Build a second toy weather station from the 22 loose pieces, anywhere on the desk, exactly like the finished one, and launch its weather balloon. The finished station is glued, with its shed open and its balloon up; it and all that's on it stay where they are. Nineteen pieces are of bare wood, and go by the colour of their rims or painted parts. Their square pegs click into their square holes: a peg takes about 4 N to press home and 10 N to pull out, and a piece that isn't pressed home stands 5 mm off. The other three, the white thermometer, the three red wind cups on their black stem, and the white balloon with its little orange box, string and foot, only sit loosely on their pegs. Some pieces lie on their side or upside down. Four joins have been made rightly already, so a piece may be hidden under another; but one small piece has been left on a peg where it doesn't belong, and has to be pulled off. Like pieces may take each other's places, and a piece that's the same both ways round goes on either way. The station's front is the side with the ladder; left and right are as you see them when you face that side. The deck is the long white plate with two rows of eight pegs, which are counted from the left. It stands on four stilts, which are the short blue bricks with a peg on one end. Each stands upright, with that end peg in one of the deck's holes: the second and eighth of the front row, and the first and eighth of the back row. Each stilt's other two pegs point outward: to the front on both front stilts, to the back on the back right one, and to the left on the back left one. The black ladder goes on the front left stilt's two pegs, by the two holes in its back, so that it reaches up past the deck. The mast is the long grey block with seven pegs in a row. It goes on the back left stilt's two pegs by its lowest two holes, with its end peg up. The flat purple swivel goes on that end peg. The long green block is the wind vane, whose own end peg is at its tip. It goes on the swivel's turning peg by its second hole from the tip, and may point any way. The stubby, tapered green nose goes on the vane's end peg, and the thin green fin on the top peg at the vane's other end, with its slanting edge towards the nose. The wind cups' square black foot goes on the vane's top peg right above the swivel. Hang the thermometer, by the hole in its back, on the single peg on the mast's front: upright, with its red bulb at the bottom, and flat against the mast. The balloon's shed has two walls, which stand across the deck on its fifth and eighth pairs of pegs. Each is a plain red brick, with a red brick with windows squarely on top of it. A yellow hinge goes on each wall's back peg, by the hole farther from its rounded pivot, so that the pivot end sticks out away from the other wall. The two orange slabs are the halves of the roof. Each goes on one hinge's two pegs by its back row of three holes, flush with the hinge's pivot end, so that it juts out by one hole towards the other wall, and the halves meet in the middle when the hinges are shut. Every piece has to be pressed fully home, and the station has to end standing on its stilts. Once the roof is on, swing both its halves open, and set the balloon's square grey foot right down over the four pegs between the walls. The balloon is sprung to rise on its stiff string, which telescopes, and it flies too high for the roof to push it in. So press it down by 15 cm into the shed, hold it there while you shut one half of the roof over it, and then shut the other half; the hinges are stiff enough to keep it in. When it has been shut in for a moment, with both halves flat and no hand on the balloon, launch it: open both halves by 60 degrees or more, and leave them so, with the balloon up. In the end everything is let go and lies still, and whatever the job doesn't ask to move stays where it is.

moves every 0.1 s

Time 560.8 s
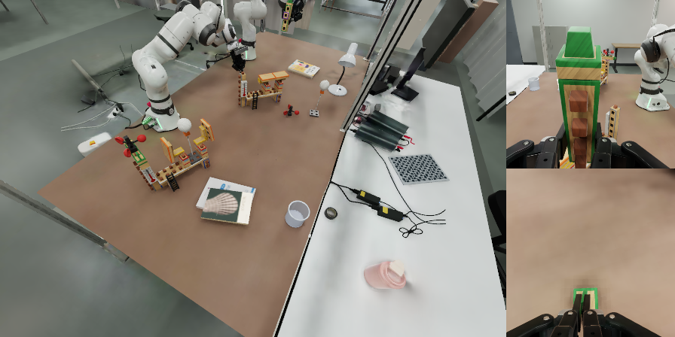C554 R486706628538586467433501426006e429599544 L551612610457526414411499545032e506556755

R496472496
R494476494
R493483493
R492488492
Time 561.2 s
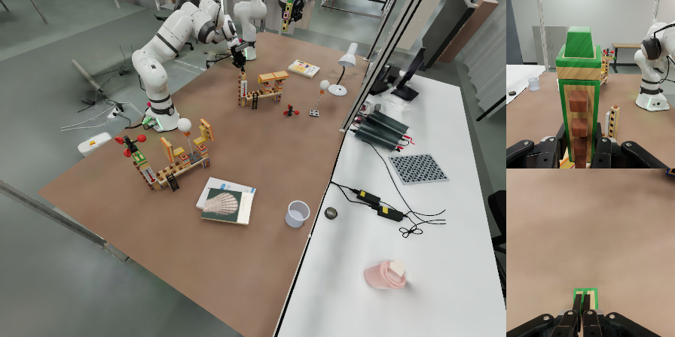C554 R487702629539586468433502426006e428597543 L551612610457526414411499545032e506556755

R492490492
R492491492
R492491492
R492491492
R492491492
R493491493
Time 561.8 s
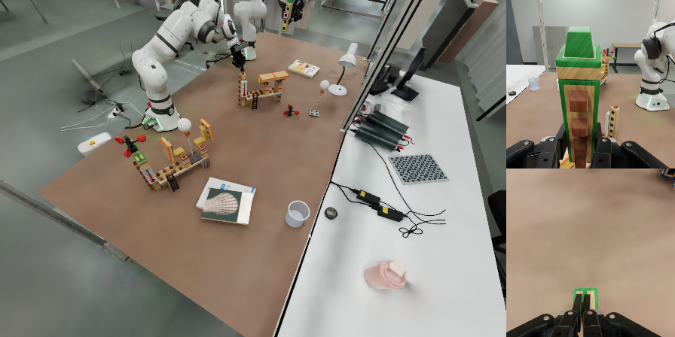C554 R486701628538586467433501426006e428596543 L551612610457526414411499545032e506556755

R495493495
R497496496
R499499497
R499501498
